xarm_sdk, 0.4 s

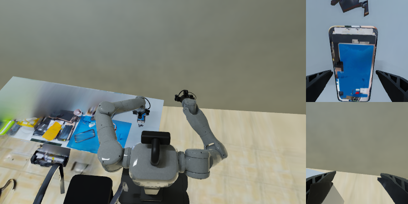R 578 -199 227, 82 8 -57, 9 -100 0, 79. L 503 130 13, 18 0 -98, 1 100 0, 78. Camera -191 7 1265, 55 2 -83, 6 -100 2
right.set_servo_cartesian([578.4, -198.7, 226.6, 180.0, -55.3, 5.3])
right.set_gripper_position(848)
left.set_servo_cartesian([502.6, 130.5, 13.1, 179.9, 10.2, 179.5])
left.set_gripper_position(842)

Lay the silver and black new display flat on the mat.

right.set_servo_cartesian([578.5, -198.9, 226.6, 180.0, -55.3, 5.2])
right.set_gripper_position(850)
left.set_servo_cartesian([502.6, 129.8, 11.7, 180.0, 9.9, 179.9])
left.set_gripper_position(409)
